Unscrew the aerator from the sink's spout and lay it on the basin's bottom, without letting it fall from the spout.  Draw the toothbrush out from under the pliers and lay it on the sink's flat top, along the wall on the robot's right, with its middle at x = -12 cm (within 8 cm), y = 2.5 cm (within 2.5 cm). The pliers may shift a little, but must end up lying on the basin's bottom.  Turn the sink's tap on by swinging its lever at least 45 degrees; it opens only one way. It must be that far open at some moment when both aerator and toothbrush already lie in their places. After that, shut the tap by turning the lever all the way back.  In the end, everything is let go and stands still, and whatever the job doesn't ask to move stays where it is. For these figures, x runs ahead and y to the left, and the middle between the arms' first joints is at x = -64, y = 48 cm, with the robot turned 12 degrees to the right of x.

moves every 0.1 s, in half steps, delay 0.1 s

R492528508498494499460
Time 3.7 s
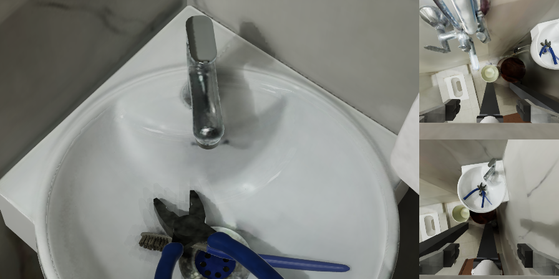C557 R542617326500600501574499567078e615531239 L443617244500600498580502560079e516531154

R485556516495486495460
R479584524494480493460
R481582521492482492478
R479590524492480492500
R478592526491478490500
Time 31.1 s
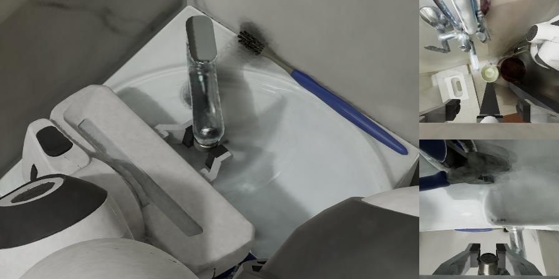C557 R500688368573527563436497576021e515588269 L443617244500600498580502560079e516531154

R506498501494530493500
R506500501496520493500
R506504501496512493500
R507506502496504493500
R505508503496498493500
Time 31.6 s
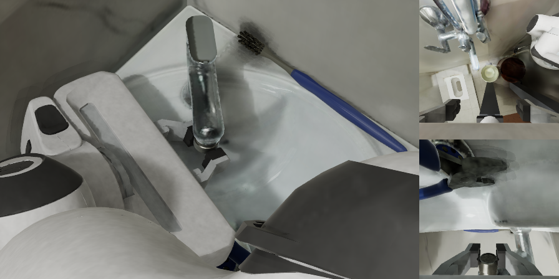C557 R500689368579528554444497583021e515591274 L443617244500600498580502560079e516531154

R504506501497494495500
R500504502495488495500
R494498501495488497500
R492492500497490497500
R489488498497492497500
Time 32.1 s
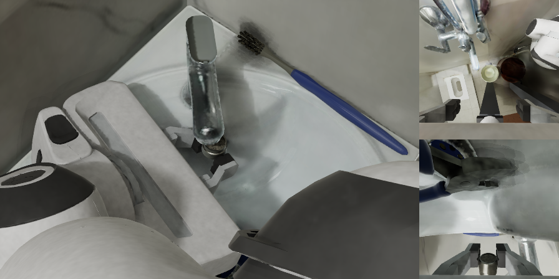C557 R502692368579527556443499582021e514592274 L443617244500600498580502560079e516531154

R487486499497492497500
R487486499498492499500
R489488497498494499500
R493488496
R498490499
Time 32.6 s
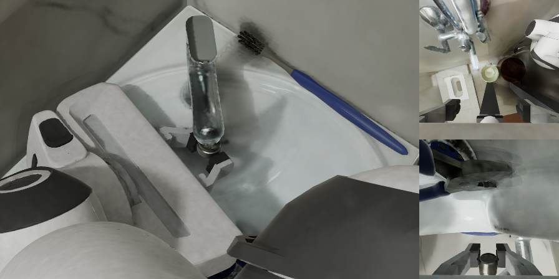C557 R501691368577526558440500580021e514592273 L443617244500600498580502560079e516531154

R502492500
R504494501
R502498501
hold
hold
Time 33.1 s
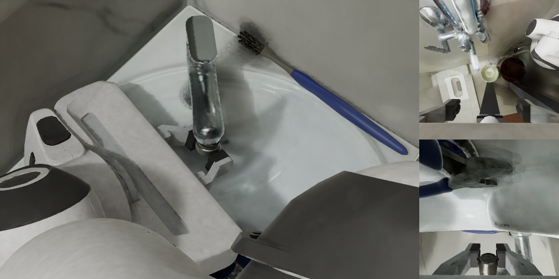C557 R501690368577527558440500580021e515590273 L443617244500600498580502560079e516531154

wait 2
R501504494489490507500
R501508485477480514500
R503506477467474518500
R506500466464472519500
R511500462460472522500
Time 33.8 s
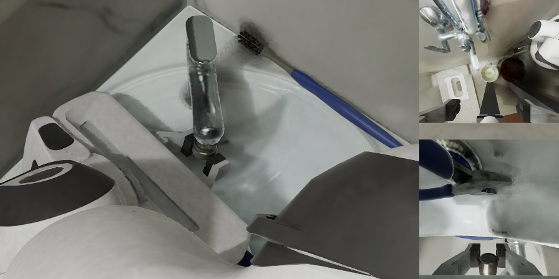C557 R500692368567539563430505571021e516584272 L443617244500600498580502560079e516531154

R516504463460472522500
R523512468458472523500
R529518474458472523500
R532524480458472523500
R534526486458474523500
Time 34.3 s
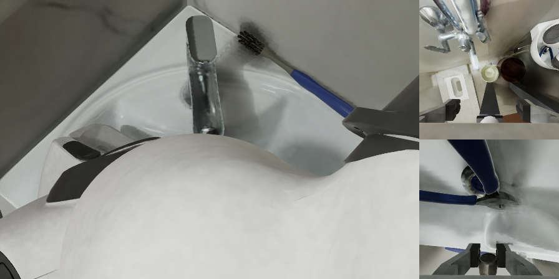C557 R502695363549560563417510555021e521573274 L443617244500600498580502560079e516531154

R532524486458474523500
R528524487460472522500
R526524487460472522500
R524524488460472522500
R522526490462472522500
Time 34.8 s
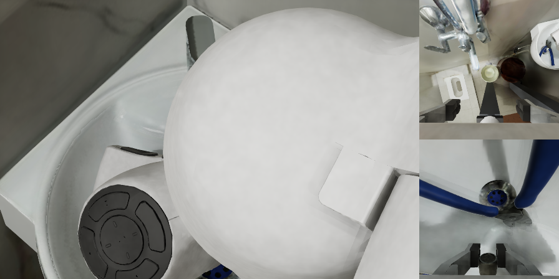C557 R508702361525583551406509532021e526567284 L443617244500600498580502560079e516531154

R519526493464474521500
R513532501473482517500
R504534507482488511500
R497536511491492506500
R490530511497496503500
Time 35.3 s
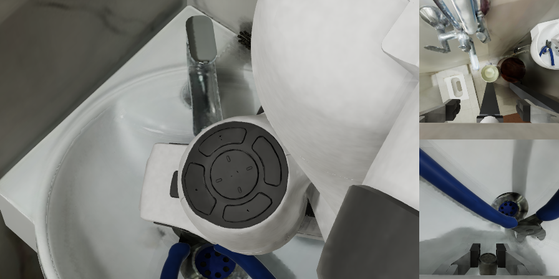C557 R512706360511592538402504520021e530567294 L443617244500600498580502560079e516531154

R487534514
R486534518
R487536522
R490536525
R490538525
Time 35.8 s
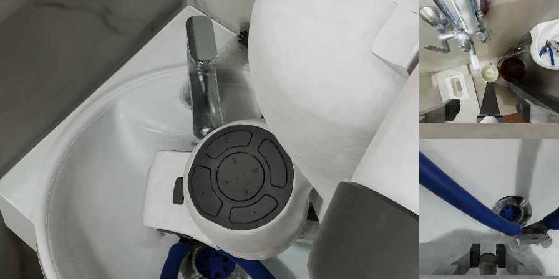C557 R512709360511592537402504518021e529569296 L443617244500600498580502560079e516531154

R490538525
R489534523
R489528521
R488524519
R488520517
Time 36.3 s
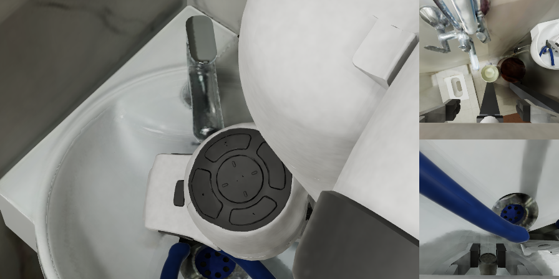C557 R512712361511592537402505517021e528572297 L443617244500600498580502560079e516531154

R489518515
R489518515
R491516515
R494514510
R497508505
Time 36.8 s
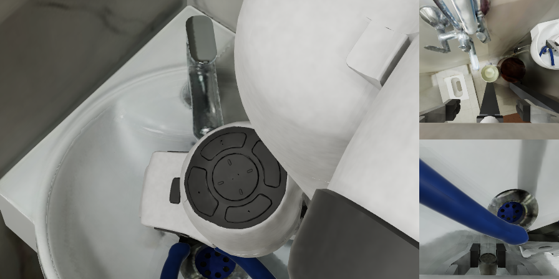C557 R511713363510592537402504518021e528573298 L443617244500600498580502560079e516531154

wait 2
R500496498
R500494498
R501496498
R501496498
R501496498
R501496498
R501496498
R501496498
R502496500500500500514
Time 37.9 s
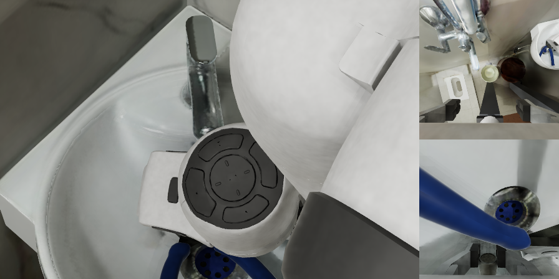C557 R511715363510592537402503519021e528575299 L443617244500600498580502560079e516531154

R501496498500500500510
R502496500500500500506
R496496501
R498496500
R498496500
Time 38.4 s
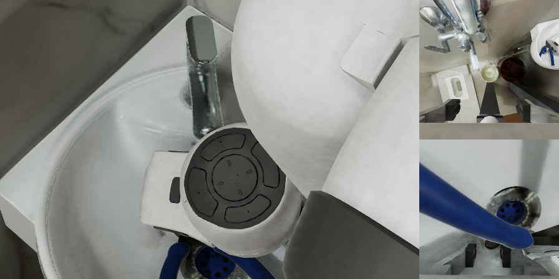C557 R511714363510592537402503519032e528574298 L443617244500600498580502560079e516531154

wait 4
R499468488
R501438477
R500416467503512505495
R503404462509522510495
R506406459514534513491
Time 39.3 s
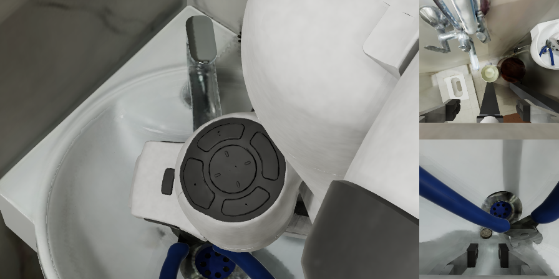C557 R508707361507592538402499521026e529569295 L443617244500600498580502560079e516531154

R506416457514540517491
R504428458515544519491
R503434462515546521495
R501438471515546521494
R501438477515546521495
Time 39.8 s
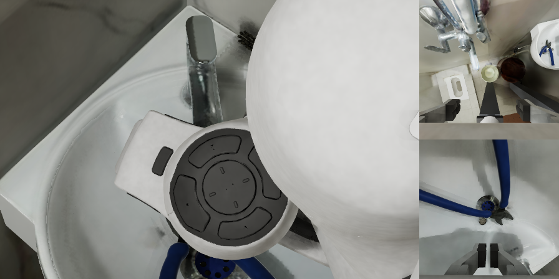C557 R506691355505589546411484542003e530558280 L443617244500600498580502560079e516531154

R496440491515548521500
R492442502515548521500
R486444518515548521500
R480448530517548520500
R477450541517548520506e505492478
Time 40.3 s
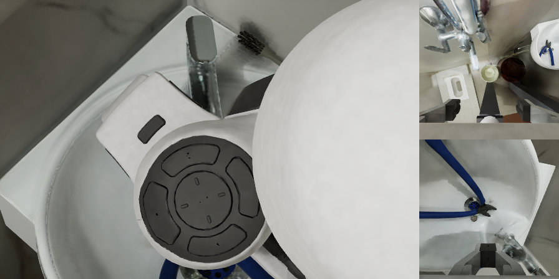C557 R501680354505585553430465562000e532553270 L443617244500600498580502560079e516531154

R471452550517548520500
R464452556519548520500
R460454557519548518500
R459454558519546518500
R459456558519546518500
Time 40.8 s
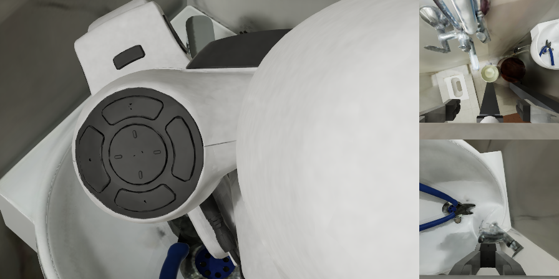C557 R494669363508580560459448575000e533552267 L443617244500600498580502560079e516531154

R468468555516540517500
R476482551515534511500
R490508552512524505500
R498528552508518500500
R504538550508512498500
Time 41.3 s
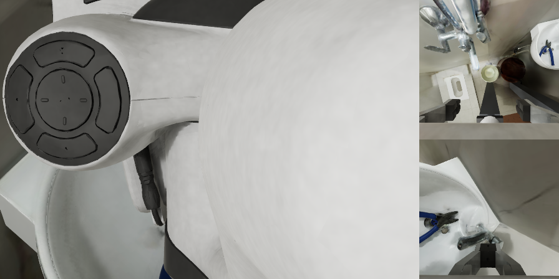C557 R489663370511577563479440577000e532553267 L443617244500600498580502560079e516531154

R507544546505508497500
R503542538503506497500
R502540533
R499538531
R499536529
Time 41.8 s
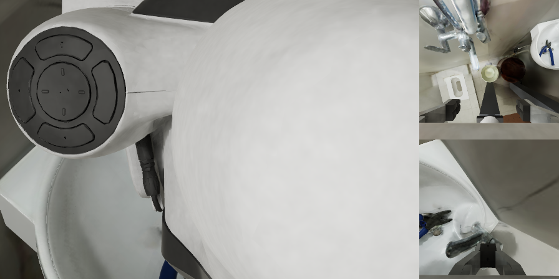C557 R490666374514576564481439577000e529557270 L443617244500600498580502560079e516531154

R499536529
R501536529
R500532525
R499528521
R498524517
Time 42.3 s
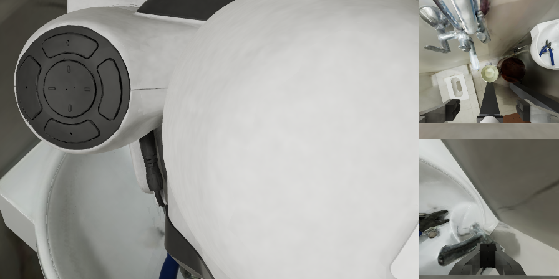C557 R491669377514576564481439577000e528559271 L443617244500600498580502560079e516531154

R498522515
R497518513
R498514511
R499506506
hold
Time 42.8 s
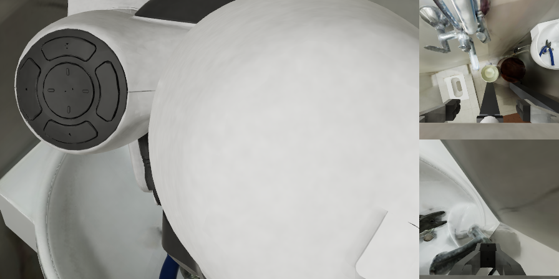C557 R491672379515575564481439577000e526562273 L443617244500600498580502560079e516531154

hold
R500496498
R501496498
R501496498
R501496498
R501496498
R501496498
R501496498
R501496498
R517496494498490490500
R533496492496480483500
R545498491493470473500
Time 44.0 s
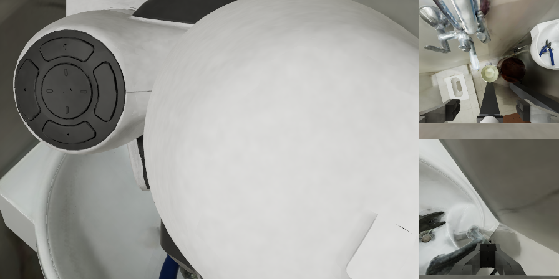C557 R491672379515575564478439576000e526562273 L443617244500600498580502560079e516531154

R551496490492464469500
R540494488494470475500
R534494488492470475500
R536494489493468471500
R533494492494474477500
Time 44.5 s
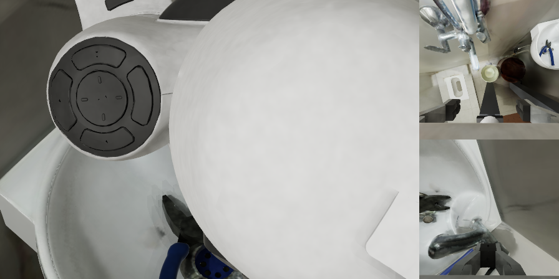C557 R495673378514575565456447572000e527561273 L443617244500600498580502560079e516531154

R535494493494474477500
R538494497494472475500
R538494497494474475500
R541494498491474473500
R543494500491472473500
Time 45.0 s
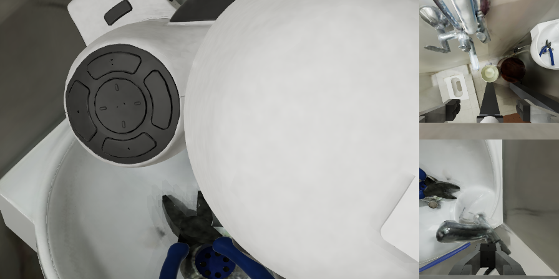C557 R497672378514575565440454566000e528560274 L443617244500600498580502560079e516531154

R542494502492476475500
R537494501494482483500
R531496501495490489500
R527496502496494493500
R525496502498496492500
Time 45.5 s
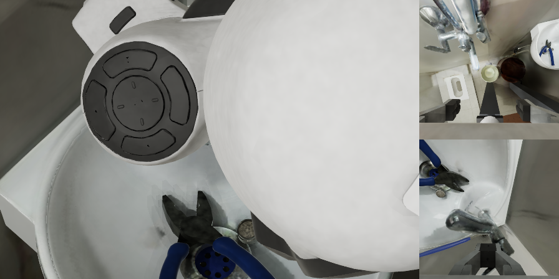C557 R500672378514575565430462560000e529558275 L443617244500600498580502560079e516531154

R523496503499496494500
R521494501
R515494502
R509494502
R500496502
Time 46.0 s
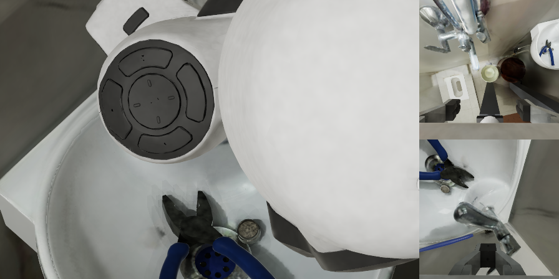C557 R503672378515575564428464559000e530557275 L443617244500600498580502560079e516531154

R496496501
R492498502
R492498502
R492498502
R492498502
R492498502
R492498502
R492498502
R487474479
R480450453
R482438443
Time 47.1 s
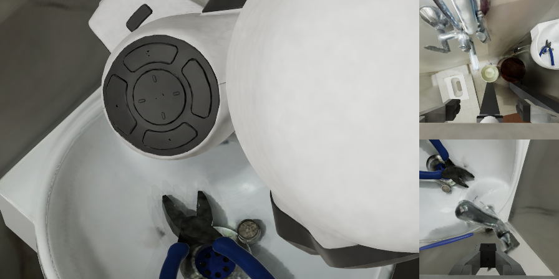C557 R502670378514575564427463558000e531556275 L443617244500600498580502560079e516531154

R492442434
R512464458494502493500
R530484487494500491500
R545500526493498489500
R553510555495498489500
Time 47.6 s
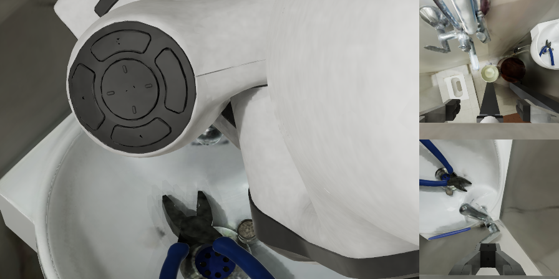C557 R499660373512575565426463556000e537548271 L443617244500600498580502560079e516531154

R546514553496498491500
R538516561496494493500
R528518565496492493500
R520522555496492493500
R516530550496494493500
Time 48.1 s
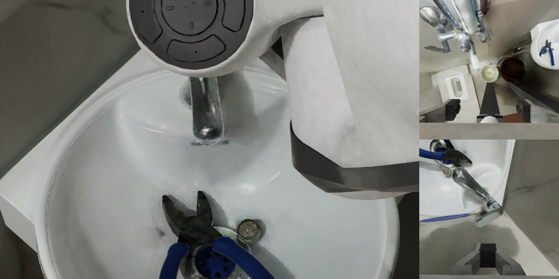C557 R509658387515575565424467556000e538549279 L443617244500600498580502560079e516531154

R513538544496494493500
R505556530499494494500
R498572519499496496500
R495582503500500498500
R491586496500502500500
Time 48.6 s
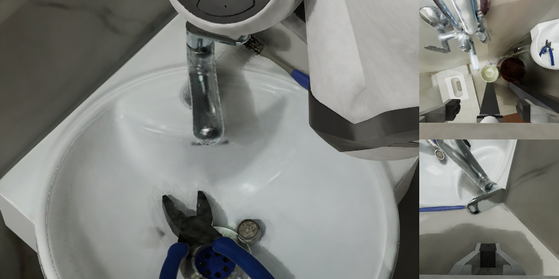C557 R511661393514575564422469554000e538551284 L443617244500600498580502560079e516531154

R489570482503516512500
R489554472506530523500
R489538464508540531500
R491528455508544533500
R492524452508544533500
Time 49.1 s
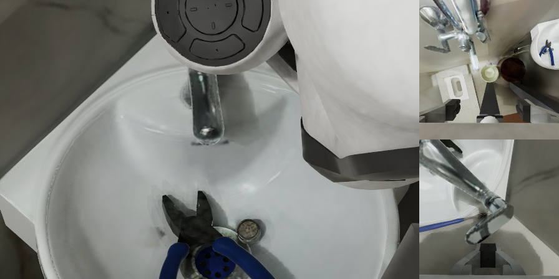C557 R509667390514576564432460562000e532556283 L443617244500600498580502560079e516531154

R495524454509544535500
R493524454509544535500
R490524457508542533500
R489524462506534525500
R488524468505526521500
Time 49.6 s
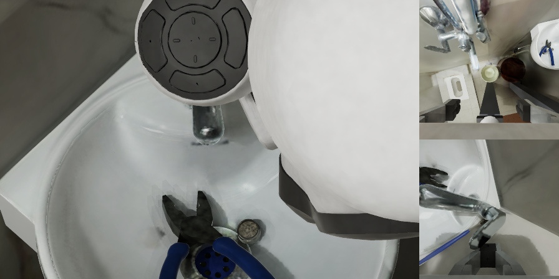C557 R507667384514575564461445574000e530557276 L443617244500600498580502560079e516531154

R489524474504522517500
R492524477503520514500
R493524481505518513500
R493522481505518511500
R493522481505518511500e483520481
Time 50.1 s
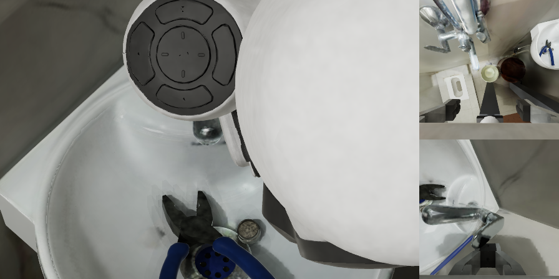C557 R506668382513576564473441576000e530557274 L443617244500600498580502560079e516531154

R494522483504514507500
R494522485503510505500
R497522486502508501500
R497522488502506500500
R497522488502506500500
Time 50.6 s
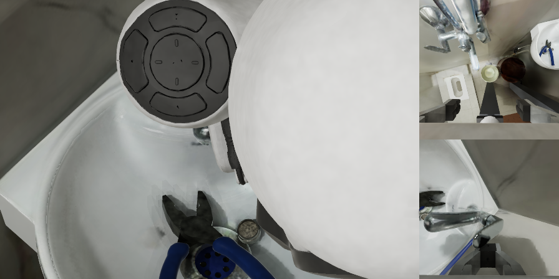C557 R505668381513576564479439576000e529557273 L443617244500600498580502560079e516531154

R495522489
R495522489
R493522489
R495522489
R495522489
R496522491
R496522491
R498522492
R499518494
R500512498
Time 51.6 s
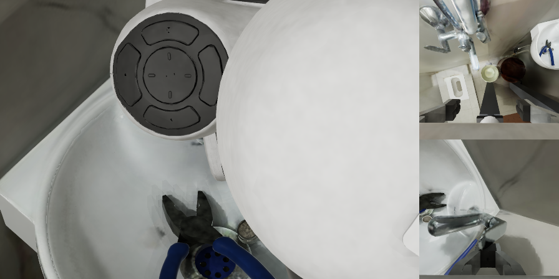C557 R504669379514575564481438576000e528558272 L443617244500600498580502560079e516531154

R500506500
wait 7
R509490502
R519484503
R521462503
R521440503
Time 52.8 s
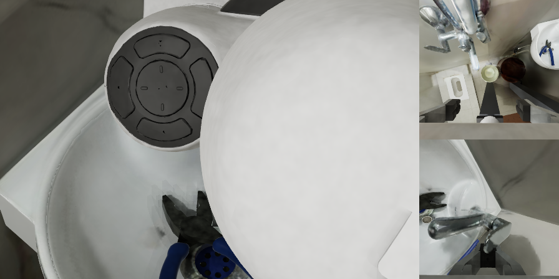C557 R504670379515575565481438576000e528559271 L443617244500600498580502560079e516531154

R520426491498498500540
R522424474496498499540
R528426439495498497540
R535430409493498498540
R540430379493498498530
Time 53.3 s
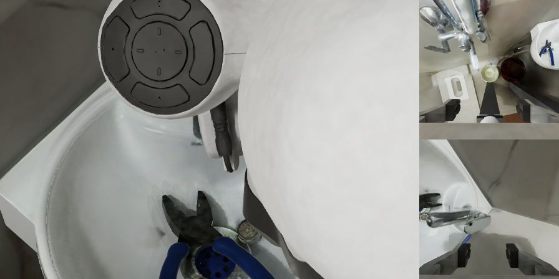C557 R503659379514573567482436574056e532553267 L443617244500600498580502560079e516531154

R544430360491500498513
R542456387490500500500
R541482422488502501500
R541504459488502501500
R541510484491502498500
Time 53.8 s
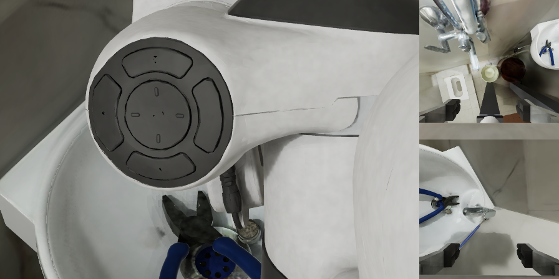C557 R504647362514573567481436574078e543543252 L443617244500600498580502560079e516531154

R537510491494502499500
R533508490494500499500
R524508490494500499500
R514504490
R504502491
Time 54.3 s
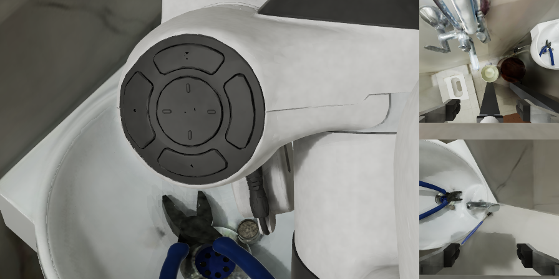C557 R509649361515574565481438576078e546541253 L443617244500600498580502560079e516531154

R499500494
R496498499
hold
hold
R499498504
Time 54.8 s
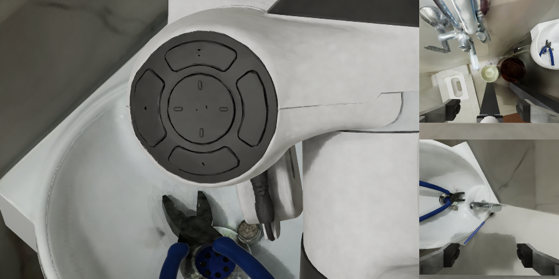C557 R509649360514576564481439577078e547540254 L443617244500600498580502560079e516531154

R499498504
R499498504
hold
hold
hold
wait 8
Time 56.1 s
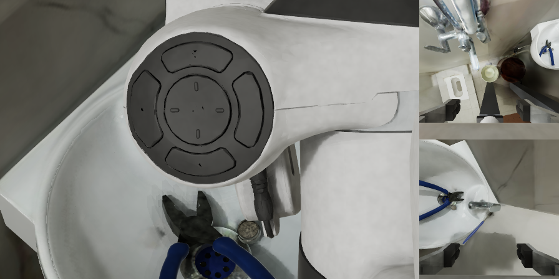C557 R509648360515575565481438576078e547540254 L443617244500600498580502560079e516531154

hold
hold
hold
hold
hold
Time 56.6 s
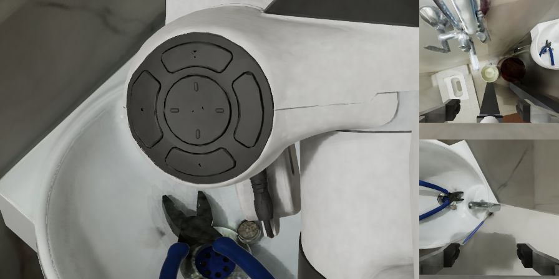C557 R509648360515575565481438576078e547540254 L443617244500600498580502560079e516531154

done
